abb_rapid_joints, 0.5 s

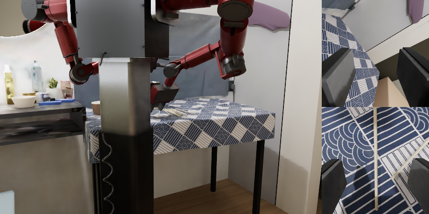R joints 153 -102 -20 65 55 -34 -154, 362 63 46, 19 54 -82, 94 -34 -1, 60. L joints -93 -108 126 -103 8 33 -51, 566 107 286, 81 -57 -14, -23 -53 82, 41. Camera -817 -560 295, 88 44 -18, 45 -89 0
T_ROB_R: MoveAbsJ [153.3,-101.5,-20.5,65.5,54.7,-34.1,-153.7], vmax, fine, tool0;
T_ROB_R: g_MoveTo 60.3;
T_ROB_L: MoveAbsJ [-92.9,-107.6,126.3,-102.8,8.1,33.4,-50.7], vmax, fine, tool0;
T_ROB_L: g_MoveTo 40.5;

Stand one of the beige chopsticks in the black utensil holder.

T_ROB_R: MoveAbsJ [152.7,-102.1,-21.0,64.1,54.9,-33.3,-154.0], vmax, fine, tool0;
T_ROB_R: g_MoveTo 16.7;
T_ROB_L: g_MoveTo 40.1;
